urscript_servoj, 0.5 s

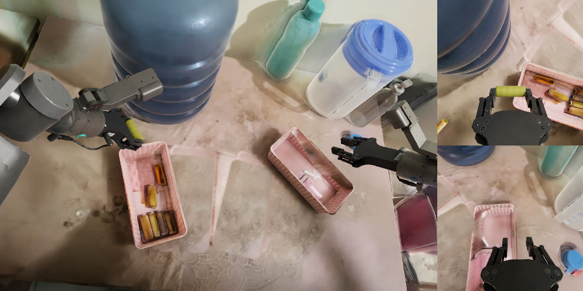R joints 8 33 -1 -115 -9 59 65, 439 -185 135, 49 51 -71, 73 -68 1, 34. L joints 8 69 -6 -113 -21 48 -55, 395 315 121, 37 -35 -86, -78 -61 -9, 54. Camera 118 219 706, 42 -15 -89, 8 -98 21
servoj([0.1383, 0.5786, -0.0241, -2.0079, -0.1565, 1.0325, 1.1342]) # right
rq_move(135) # right
servoj([0.1482, 1.2071, -0.1121, -1.9678, -0.3733, 0.8409, -0.9619]) # left
rq_move(64) # left

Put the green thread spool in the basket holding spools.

rq_move(131) # right
servoj([0.0427, 1.3713, 0.1100, -2.0718, -0.2700, 0.7991, -1.1700]) # left
rq_move(207) # left
